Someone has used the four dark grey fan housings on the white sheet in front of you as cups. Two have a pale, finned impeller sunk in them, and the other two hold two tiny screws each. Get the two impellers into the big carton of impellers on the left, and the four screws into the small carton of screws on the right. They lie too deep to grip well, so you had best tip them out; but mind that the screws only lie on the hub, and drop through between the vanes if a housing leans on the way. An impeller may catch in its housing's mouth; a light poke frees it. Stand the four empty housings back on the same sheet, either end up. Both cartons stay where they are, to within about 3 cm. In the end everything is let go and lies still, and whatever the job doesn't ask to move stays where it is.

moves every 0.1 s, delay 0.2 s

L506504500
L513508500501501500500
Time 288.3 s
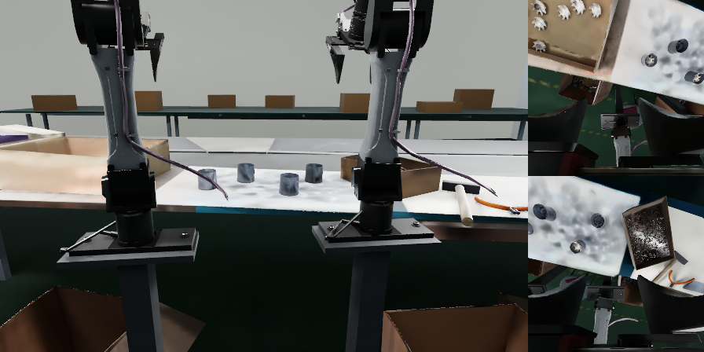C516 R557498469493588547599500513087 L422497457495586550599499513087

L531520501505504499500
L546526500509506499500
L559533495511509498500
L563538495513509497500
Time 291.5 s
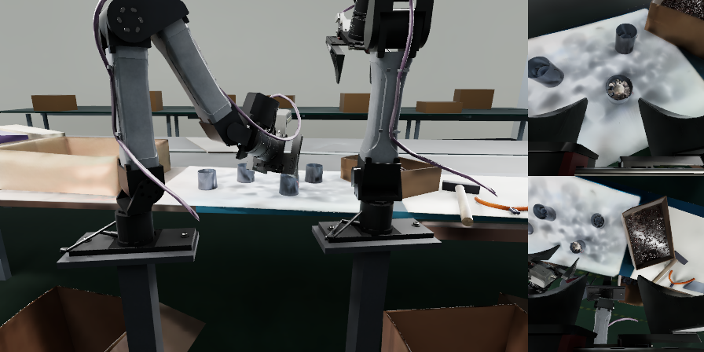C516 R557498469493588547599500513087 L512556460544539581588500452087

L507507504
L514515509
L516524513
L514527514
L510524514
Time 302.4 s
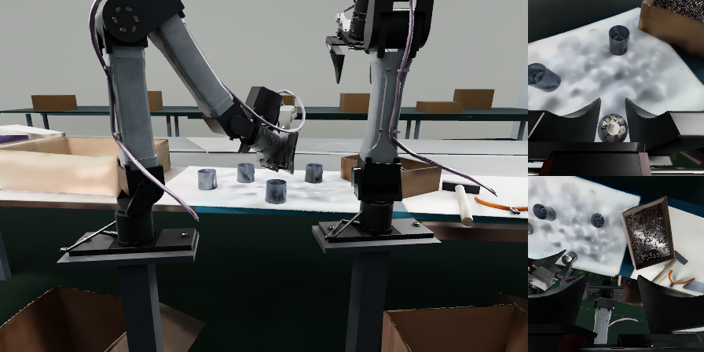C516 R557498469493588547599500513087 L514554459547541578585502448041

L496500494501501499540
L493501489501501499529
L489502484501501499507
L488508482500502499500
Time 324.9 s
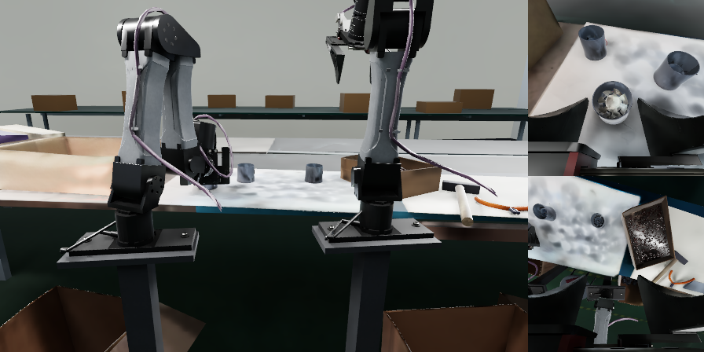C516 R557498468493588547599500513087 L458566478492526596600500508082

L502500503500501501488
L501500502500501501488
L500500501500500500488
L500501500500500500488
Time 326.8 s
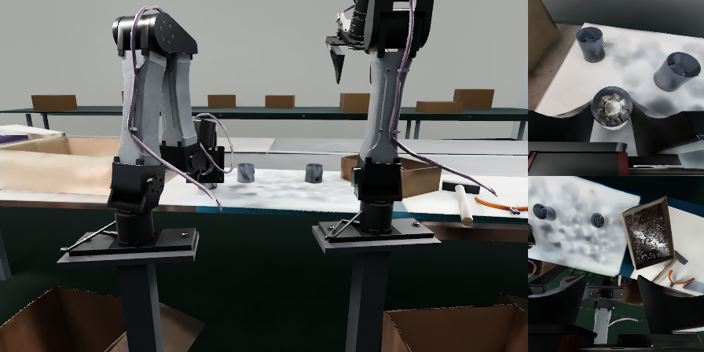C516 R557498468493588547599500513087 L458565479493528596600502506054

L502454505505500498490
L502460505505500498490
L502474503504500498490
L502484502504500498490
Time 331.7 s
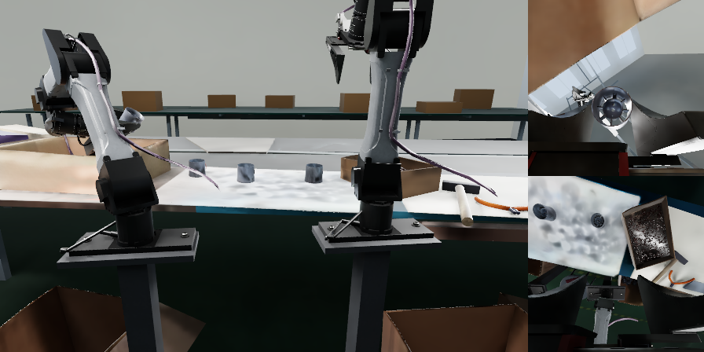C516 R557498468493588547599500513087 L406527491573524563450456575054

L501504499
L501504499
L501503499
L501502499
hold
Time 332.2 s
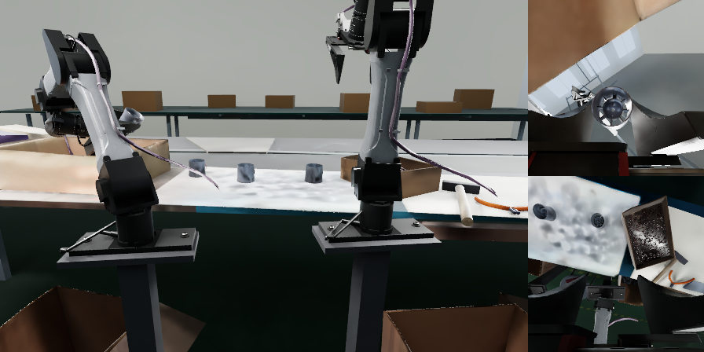C516 R557498468493588547599500513087 L406527491574524564449457575054

hold
hold
hold
L500506500500500508490
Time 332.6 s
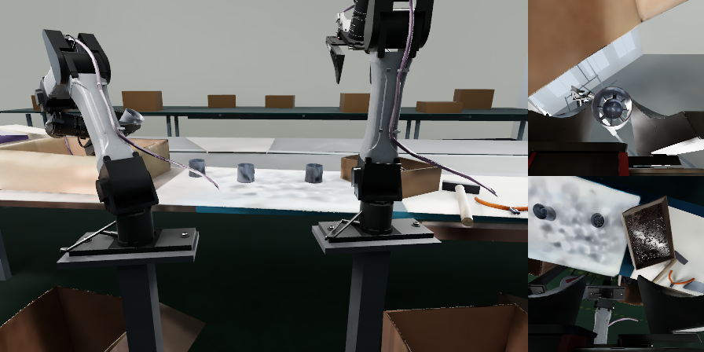C516 R557498468493588547599500513087 L406528490574524563449458575054

L499512500501500515490
L499512499500500528490
L499506498500500539490
L498497497502500552490
L496495497502499559490
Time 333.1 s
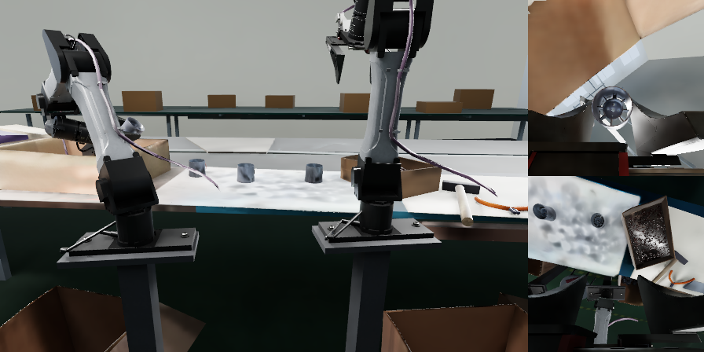C516 R557498468493588547599500513087 L404535491568534564457448574054

L496497498500499565490
L493501498500498568490
L489503497500497571490
L484503495500496572490
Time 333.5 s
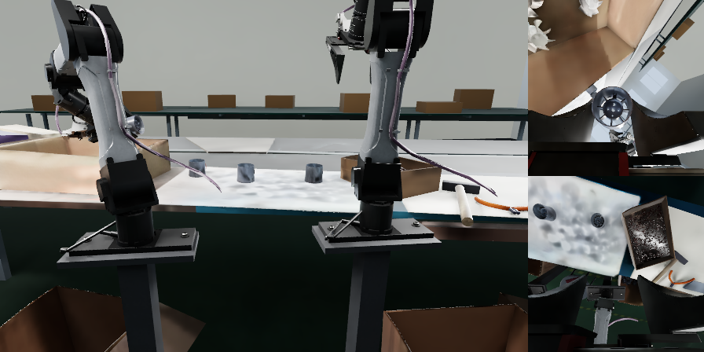C516 R557498468493588547599500513087 L404533491539562568495428569054

L487495492500496573490
L490487489500495574490
L509487484502498572490
L525490478504501570490
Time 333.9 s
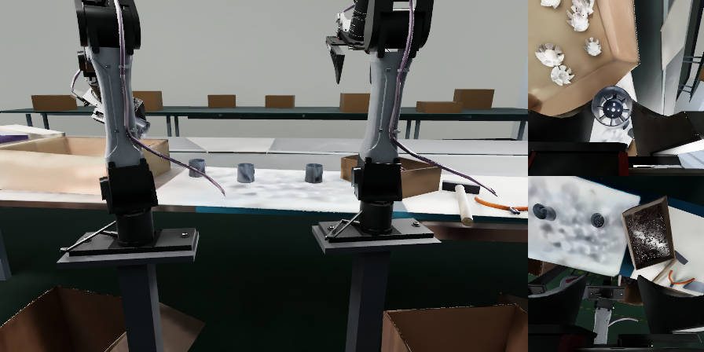C516 R557498468493588547599500513087 L406533493492567573545437563054

L533513473504505562490
L534532472504507555490
L528553472501507542490
L527564473498509532490
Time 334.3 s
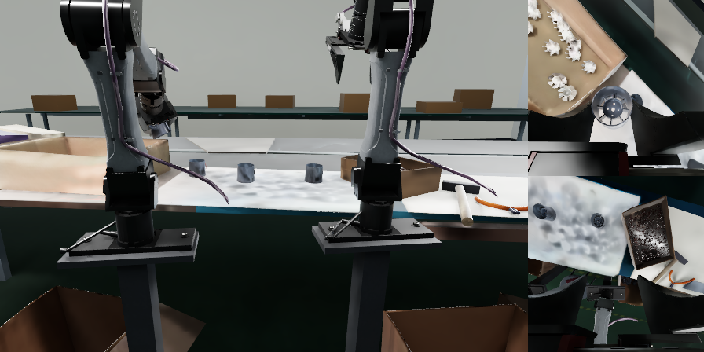C516 R557498468493588547599500513087 L422533491465538586583470547054

L519563480495508521490
L515561484493507514490
L508544491495505509490
L505534494496503506490
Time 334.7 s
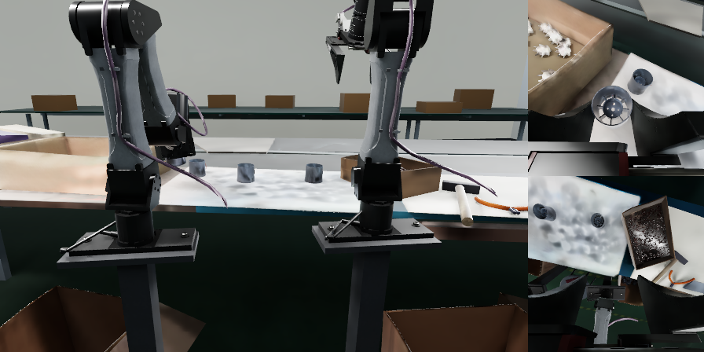C516 R557498468493588547599500513087 L433552485469524592594493534054

L503523497498502505490
L503517499499501504490
L502511499499501503490
L502506499499501503490
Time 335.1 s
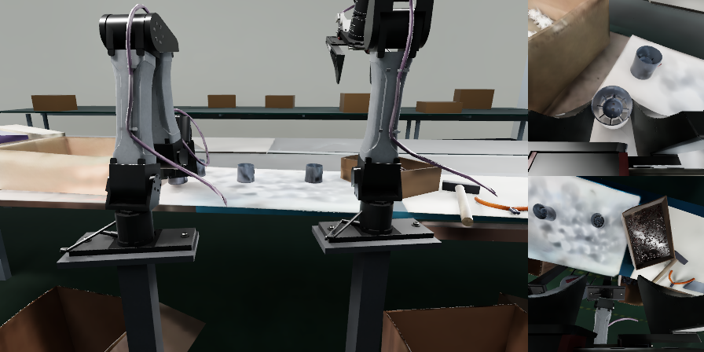C516 R557498468493588547599500513087 L434564483470525592595498531054

L502501500
hold
hold
hold
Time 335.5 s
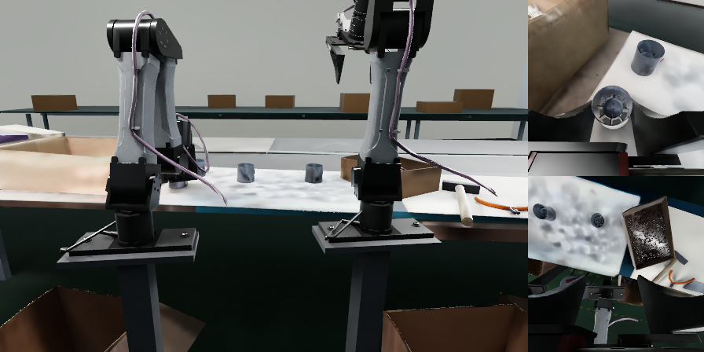C516 R557498468493588547599500513087 L434566483471525592595498531054

hold
hold
hold
hold
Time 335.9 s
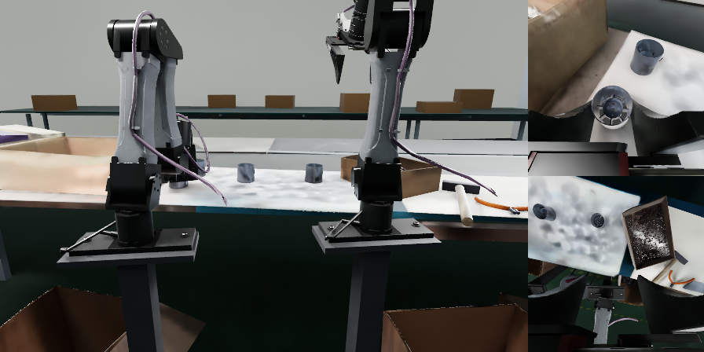C516 R557498468493588547599500513087 L435566483471525592595499530054

R495503505502500500500 L499500500500499500531
R490507510503499501500 L499500500500499500531
R483521515507498502500 L499499500500499500521
R477533516511498503500
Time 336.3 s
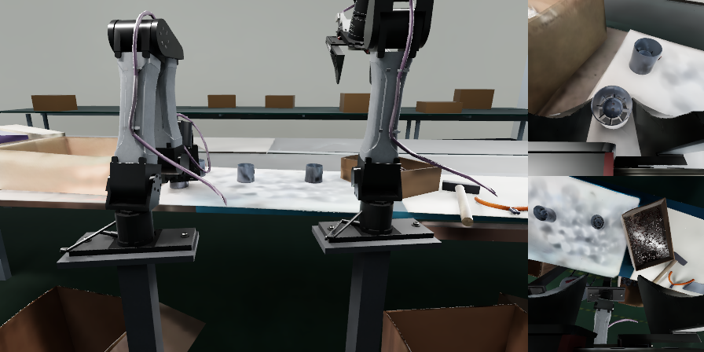C516 R557499470493587548599500514087 L435566483472525593596500529073

R476542513515497505500 L498495501
R477546509517497506500 L499492501
R479548506517496506500 L499480502
R478549505517495507500 L499466504504499499500
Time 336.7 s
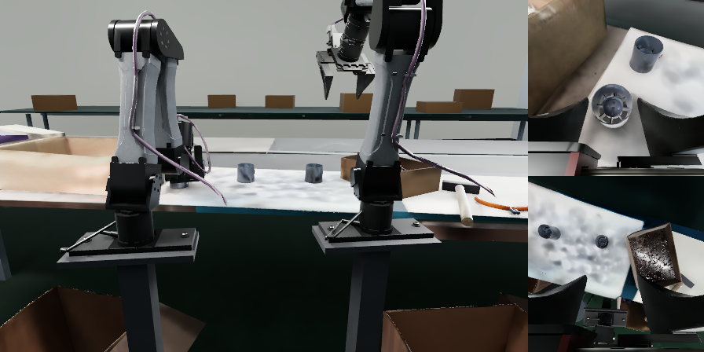C516 R551510479490577563599499517087 L435567482471527592596501529084

R479549504516494507500 L500450506506499499500
R480550502515493507500 L500440508507499499500
R481549501514493506500 L498431510507499498500
R481548500514493506500 L495427509506499498500
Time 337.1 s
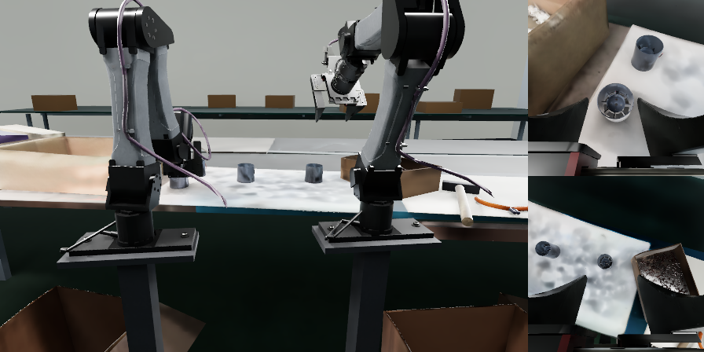C516 R546527485482554582598499522087 L435560480471532590595504530084

R483546499512494506500 L484429503503500496500
R484546498509494505500 L474432497501500495500
R486546498506495505500 L459442489499501494500
R487548496504495504500 L453451485498503494500
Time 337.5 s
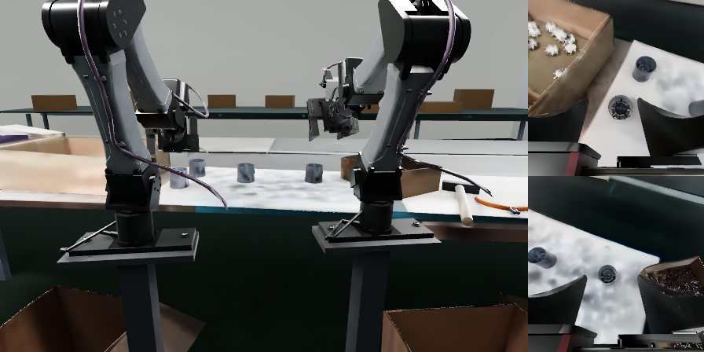C516 R543538488476535590597498526087 L431545479469536588595504532084

R490543494501496503500 L456468485499505495500
R491538493499496503500 L465480488500508497500
R492527493498496502500 L481489493501510498500
R493520493498497502500 L490490497502509499500
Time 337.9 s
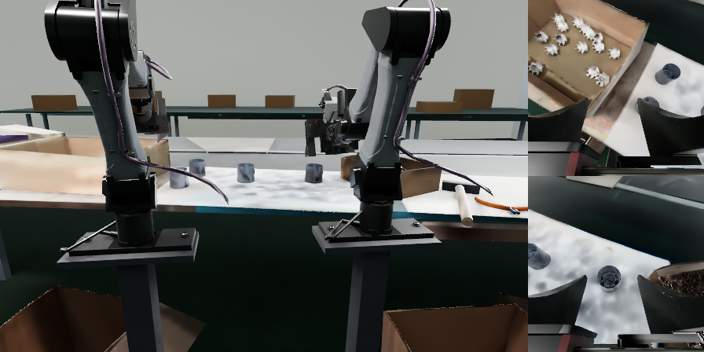C516 R541550490473525593596498529087 L413536471465545582592502538084

R494511494498498502500 L499487502503508500500
R495508495498498502500 L501487503503506500500
R495506495 L501487503503504500500
R495506495 L500486503504503500500
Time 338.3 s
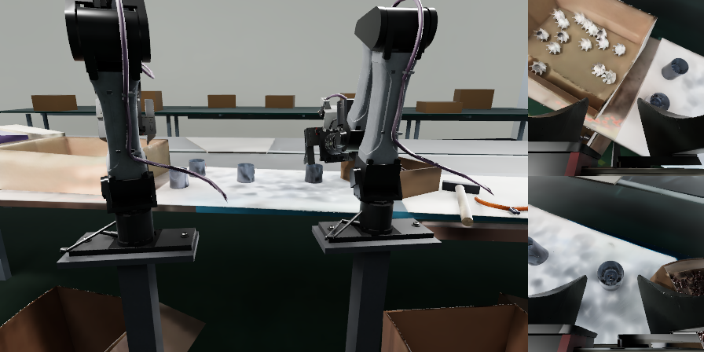C516 R540554489471525593595499530087 L409537469470547583594501533084

R496506495 L499486503504502500500
R496506495 L499486502503502500500
R497505497 L499487503503501501500
R497502498 L499489502503501501500
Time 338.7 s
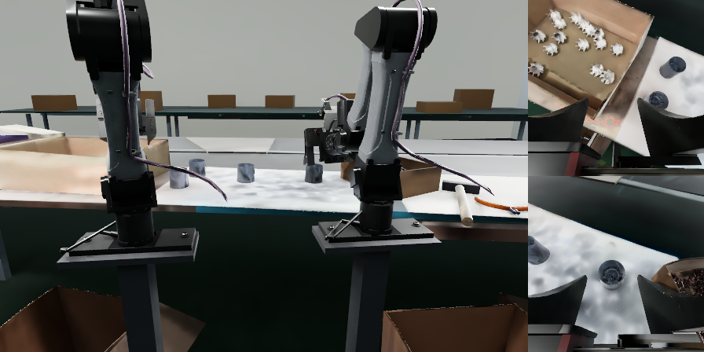C516 R539555488470525592595500531087 L409537469472547584595500531084

R498501499 L500494501
L499496501
L499498501
hold
